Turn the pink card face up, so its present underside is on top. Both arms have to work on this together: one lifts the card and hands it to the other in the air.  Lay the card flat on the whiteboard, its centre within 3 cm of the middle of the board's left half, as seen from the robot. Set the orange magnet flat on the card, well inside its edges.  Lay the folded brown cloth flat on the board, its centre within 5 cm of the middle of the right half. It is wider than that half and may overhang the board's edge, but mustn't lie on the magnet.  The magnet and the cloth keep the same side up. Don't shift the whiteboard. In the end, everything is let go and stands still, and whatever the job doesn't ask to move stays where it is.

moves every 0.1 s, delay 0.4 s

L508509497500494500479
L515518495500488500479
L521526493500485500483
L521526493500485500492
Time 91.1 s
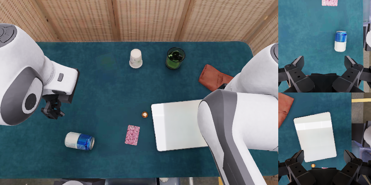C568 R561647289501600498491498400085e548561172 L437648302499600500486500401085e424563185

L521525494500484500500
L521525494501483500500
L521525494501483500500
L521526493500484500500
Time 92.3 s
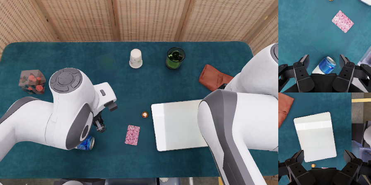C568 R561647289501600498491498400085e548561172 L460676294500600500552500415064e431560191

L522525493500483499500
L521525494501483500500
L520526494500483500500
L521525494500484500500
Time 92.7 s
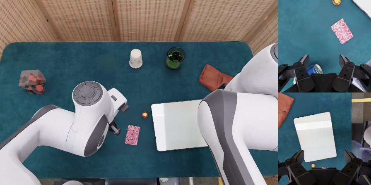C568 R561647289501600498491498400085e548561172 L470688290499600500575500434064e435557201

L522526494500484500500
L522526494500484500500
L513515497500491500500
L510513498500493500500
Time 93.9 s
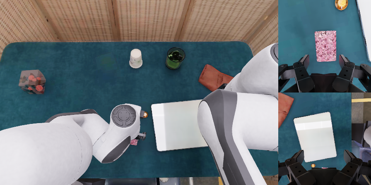C568 R561647289501600498491498400085e548561172 L488710284500600500598500478064e442557235

L504506499500499500500
L503507500500498500500
L502507500
L502504500
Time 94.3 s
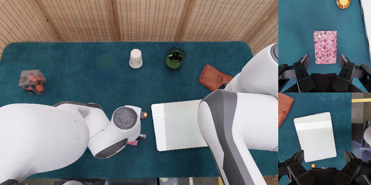C568 R561647289501600498491498400085e548561172 L488714284500600500598500480064e440558244

L502501500
hold
hold
hold
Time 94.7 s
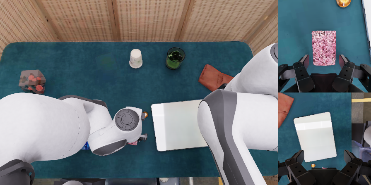C568 R561647289501600498491498400085e548561172 L489716283500600500598501482064e440559248

L499502498499499500500
L498504496
L498505495499499499500
L500506498
L500507500
L501507500
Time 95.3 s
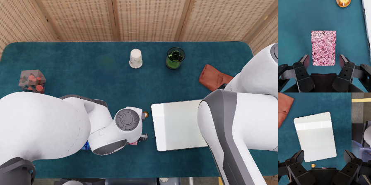C568 R561647289501600498491498400085e548561172 L489717283499600500598501482064e440560249

L501505500
L500504500
L500504500
L501504500
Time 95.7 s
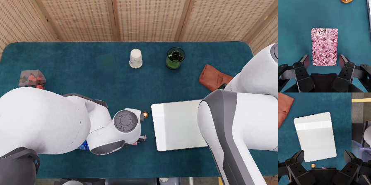C568 R561647289501600498491498400085e548561172 L489719282500600499599500483064e441561252

L501504500
L501503500
L501503500
L501503501
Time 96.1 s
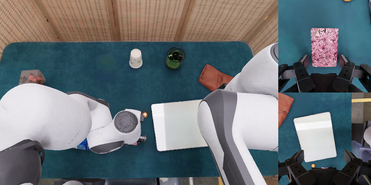C568 R561647289501600498491498400085e548561172 L489721282500600499599500483064e441562254

L500504500
L500505500
L500500500
hold
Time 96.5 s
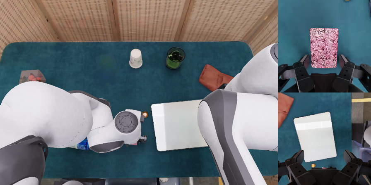C568 R561647289501600498491498400085e548561172 L489721282500600499599500483064e442563255

L500499500
hold
hold
hold
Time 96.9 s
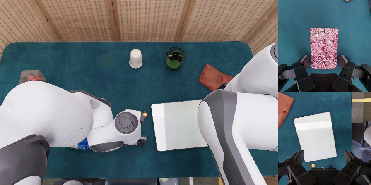C568 R561647289501600498491498400085e548561172 L489722282500600500599500483064e442563255

hold
L499499500501500500490
L499499500501501501490
L500499499501501501493
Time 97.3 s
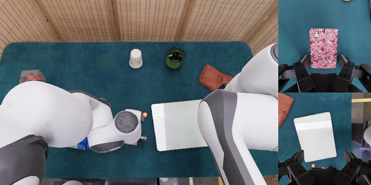C568 R561647289501600498491498400085e548561172 L489721282501600499599499483064e442563255

hold
hold
hold
L501498500
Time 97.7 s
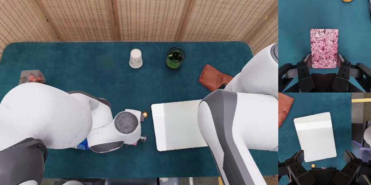C568 R561647289501600498491498400085e548561172 L489721282500600501598500482053e442562254

L501495500
L500486500500500500460
L499479499500500500460
L498485499500500500460
L500496498500500500460
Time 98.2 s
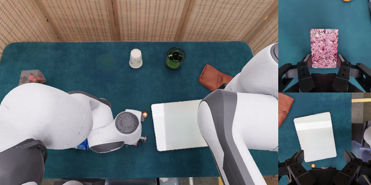C568 R561647289501600498491498400085e548561172 L489720282500600500598501482053e442562252

L502503499500500499460
L501502501
hold
hold
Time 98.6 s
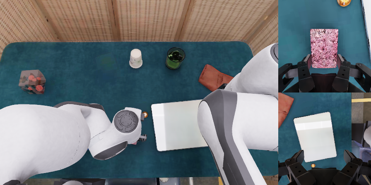C568 R561647289501600498491498400085e548561172 L489714282499600501598501482052e441558243

hold
hold
R492503502501500506491 L501490502502502497490
R483507505501500511491 L500480504504505495490
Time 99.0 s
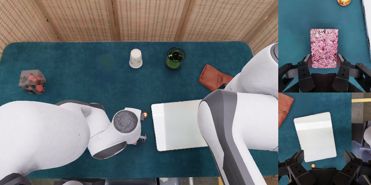C568 R561647289501600498491498400085e549561173 L489715282500600501598500482052e441558244

R478510507502500515494 L496479507507508491490
R478510508501500515500 L498483508509511488490e509496466
R478509507502500516500 L499486511511513484490e506499486
R479508507502500516500 L495485514513515483490e504500494
R479509507502501516500 L494483513516517481490e501500495
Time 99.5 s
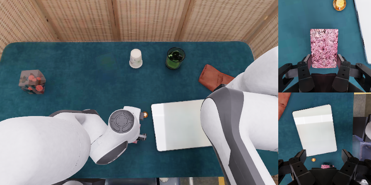C568 R557649290490600499491498400076e550561173 L489711284504600504598497479052e442557237

R479509507502501515500 L494483511518518479490
R479509507502500515500 L495482509520520477490
R479509507502500515500 L498481507522522474490e490496478
R480508507502500516500 L504478508524524471490e488496473
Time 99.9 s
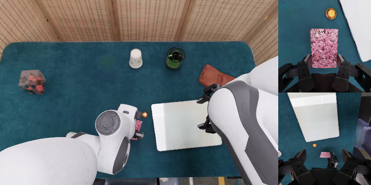C568 R547652292468595502491499400076e555560176 L490707287517598509594487469052e444556231

R480508508502500516500 L508475512527524468490e486496472
R480508507502500516500 L511473518529524467490e485496475
R480509507502501515500 L511470523531523466490e485497480
R480508507502501515500 L511469526531522467490e486497488
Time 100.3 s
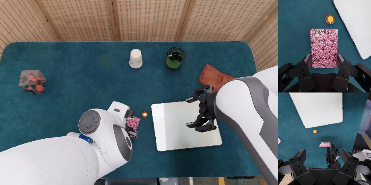C568 R539655295448585504491499400076e559558181 L486705290528595512589479458052e443556229

R480508507502500515500 L507470527530519469490e487498499
R481508508502500516500 L503474524525517473490e488499511
R481508508502500516500 L499481517519514479490
R480508508502501516500 L497489510511511485490
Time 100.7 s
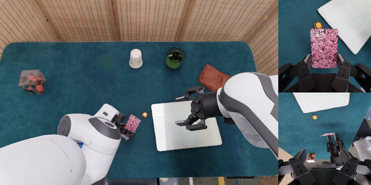C568 R530659297430571507490500400076e563557189 L487701290552584516572467438052e440555225

R480508507501500515500 L500493507509511488490
R480508508502500515500 L499490510510511487490
R481507509502500515500 L497491509509511487490
R480508508502501516500 L498490509509511487490
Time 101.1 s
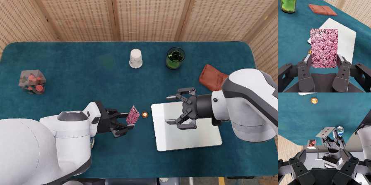C568 R522662300415552509490500401076e564555200 L488692298580555522544469416052e436555229

R480509507502501516500 L499490509509511487490
R479509508502501515500 L498490509509511487490
R478509509502500515500 L498490509509511487490
R478507508502500512500 L498490510509510488490
